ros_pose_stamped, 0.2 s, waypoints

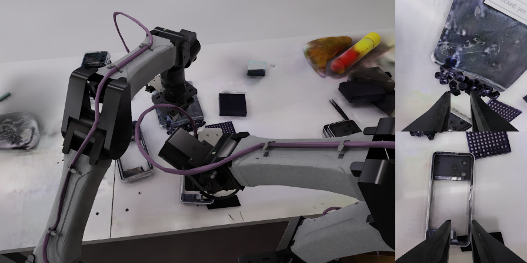R 215 -83 74, 49 -6 -87, -12 -99 0, 22. L 413 -32 54, 3 -2 -100, 57 -82 3, 21. Camera -123 -8 706, 59 -9 -81, -14 -99 0
right_pose: {position: {x: 0.2149, y: -0.0829, z: 0.0743}, orientation: {x: 0.965, y: -0.059, z: 0.257, w: 0.014}}
right_gripper: {position: 0.0222}
left_pose: {position: {x: 0.4134, y: -0.0319, z: 0.0545}, orientation: {x: 0.953, y: 0.301, z: 0.011, w: 0.014}}
left_gripper: {position: 0.0214}

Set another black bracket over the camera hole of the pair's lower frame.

right_pose: {position: {x: 0.2022, y: -0.1015, z: 0.0584}, orientation: {x: 0.964, y: -0.078, z: 0.255, w: 0.024}}
right_gripper: {position: 0.0221}
left_pose: {position: {x: 0.4075, y: -0.0378, z: 0.0397}, orientation: {x: 0.951, y: 0.308, z: 0.008, w: 0.010}}
left_gripper: {position: 0.0219}
